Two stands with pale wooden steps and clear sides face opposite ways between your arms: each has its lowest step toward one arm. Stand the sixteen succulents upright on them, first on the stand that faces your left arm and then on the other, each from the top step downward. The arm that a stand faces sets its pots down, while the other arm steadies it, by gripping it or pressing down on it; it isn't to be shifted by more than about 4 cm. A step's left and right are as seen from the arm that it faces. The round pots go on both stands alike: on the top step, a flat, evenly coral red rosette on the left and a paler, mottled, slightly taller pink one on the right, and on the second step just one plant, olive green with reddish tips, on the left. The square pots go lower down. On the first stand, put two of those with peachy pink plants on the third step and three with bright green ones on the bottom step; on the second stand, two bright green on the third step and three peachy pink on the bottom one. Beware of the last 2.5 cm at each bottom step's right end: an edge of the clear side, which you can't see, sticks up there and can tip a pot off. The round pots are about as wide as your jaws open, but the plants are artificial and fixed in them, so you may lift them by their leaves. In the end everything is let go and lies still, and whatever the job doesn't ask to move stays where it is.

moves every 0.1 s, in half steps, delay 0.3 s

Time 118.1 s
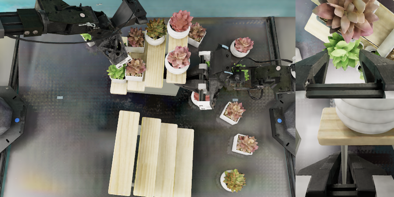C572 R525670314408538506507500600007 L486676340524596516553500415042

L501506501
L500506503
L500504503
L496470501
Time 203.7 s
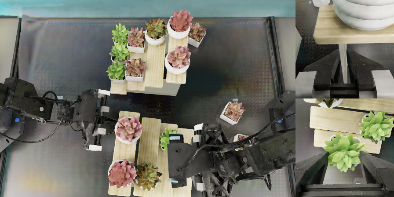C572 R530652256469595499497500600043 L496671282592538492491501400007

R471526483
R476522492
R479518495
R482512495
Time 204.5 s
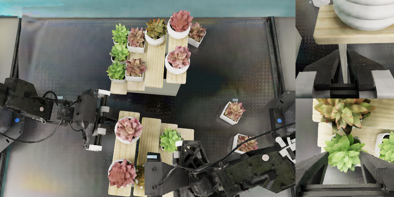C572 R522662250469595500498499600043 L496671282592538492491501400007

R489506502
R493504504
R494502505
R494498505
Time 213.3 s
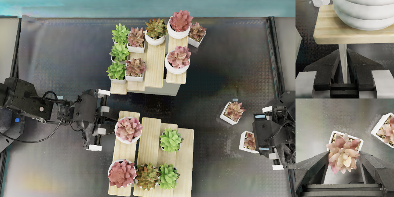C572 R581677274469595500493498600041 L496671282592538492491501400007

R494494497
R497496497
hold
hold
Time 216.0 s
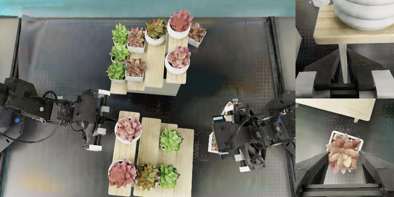C572 R552669272468595495482499598041 L496671282592538492491501400007

R448504497
R469502499
R477504502
R480508502
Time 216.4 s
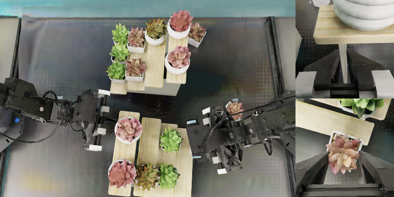C572 R541671270469595494480499598041 L496671282592538492491501400007

R481510504
R483508502
R487502504
R490502504
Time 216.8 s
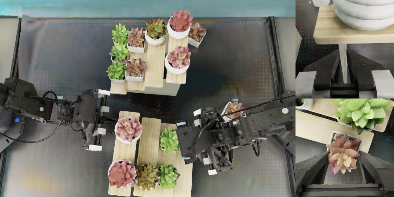C572 R538673270469595494480499598041 L496671282592538492491501400007

R493506504
R493508504
R494506505
R496502507
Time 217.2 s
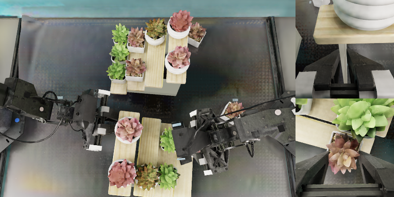C572 R536675270469595494480499598041 L496671282592538492491501400007

R498498507
R500496506
R501496504
R501496504
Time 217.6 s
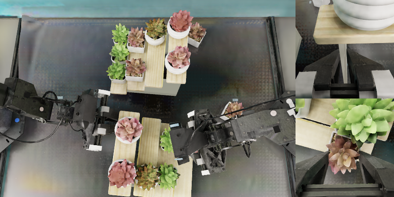C572 R535676270468595494480499598041 L496671282592538492491501400007

R501496504
R501498504
R503496503
R503496500
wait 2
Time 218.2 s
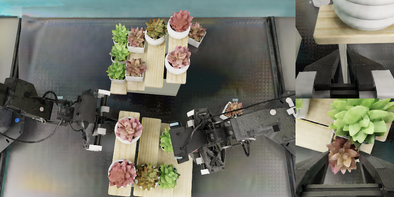C572 R535676270468595494480500598041 L496671282592538492491501400007

R504502502
hold
hold
hold
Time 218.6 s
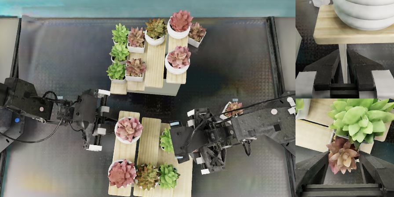C572 R535675270468594494480500598041 L496671282592538492491501400007

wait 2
R499506501500498500490
R497512503
R499510501500498500514
R500510500500500497511
R501510499500500497509
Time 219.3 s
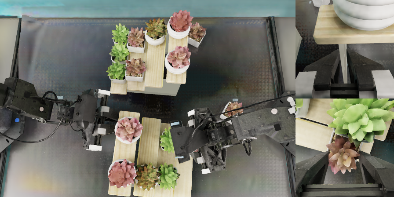C572 R535676271467594493479500598041 L496671282592538492491501400007

R500508500
R500508500
R500508500
R504474502
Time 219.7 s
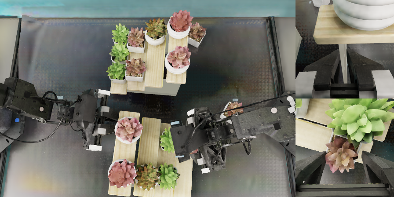C572 R535676271467594493479500598050 L496671282592538492491501400007

R510438502
R522432509500504500500
R529444517500508503500
R546466528500518503510
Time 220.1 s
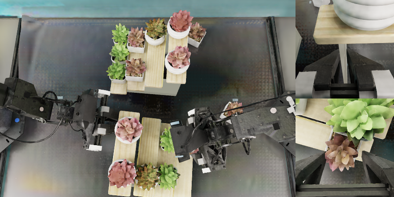C572 R537674271470595494479500598051 L496671282592538492491501400007

R564486539500526500510
R564494539501526499506
R565498540500528497500
R569500542500530497500
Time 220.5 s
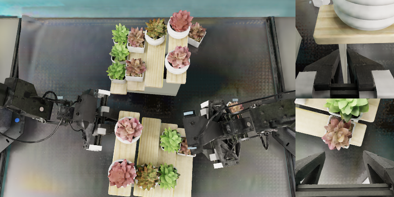C572 R544667275469595496488500599059 L496671282592538492491501400007

R556502533500524497500
R557504534500524497500
R565508538500528497500
R557508534502524496500
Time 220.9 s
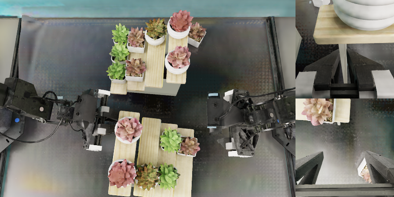C572 R555666282469595501505500600060 L496671282592538492491501400007

R558510536502524496500
R560512537502522496500
R557512534502520496500
R544510527500516497500
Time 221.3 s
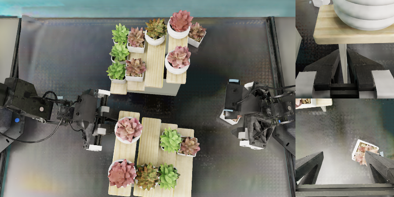C572 R565667288471595506520500598060 L496671282592538492491501400007

R535516522500508497500
R529516519
R524516516
R521516513
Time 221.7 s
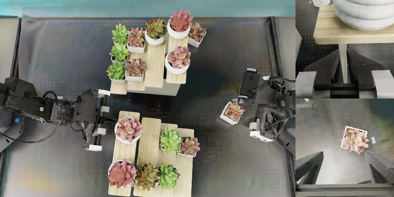C572 R573668293471595508529500596060 L496671282592538492491501400007

R517514512
R508516506
R503520503
R499522501
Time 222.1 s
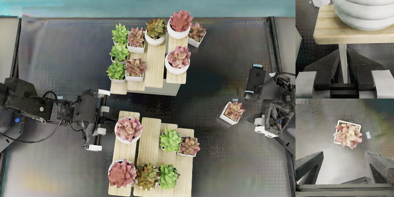C572 R577670295471595508530501595060 L496671282592538492491501400007

R497520503
R499516501
R501512501
R504510502
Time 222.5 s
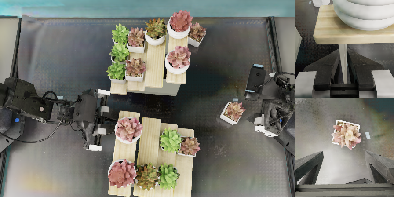C572 R577672296471595508530501595060 L496671282592538492491501400007

R504508502
R503506500
R503508500
R503506500
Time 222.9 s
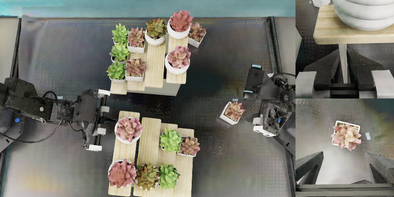C572 R576673296471595508530501595060 L496671282592538492491501400007

R501504501
hold
hold
hold
hold
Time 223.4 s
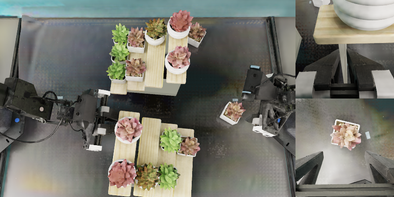C572 R577674296472596508530500595060 L496671282592538492491501400007

R490528504500502500500
R480556511
R480558511
R483548508500504500500
R486544505
R490536504
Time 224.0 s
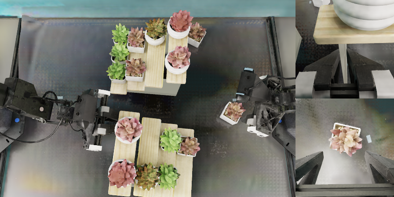C572 R574681297473596509530500595060 L496671282592538492491501400007

R494526503
R499514501499502501460
R499504501500502503460
R499500501500502503460
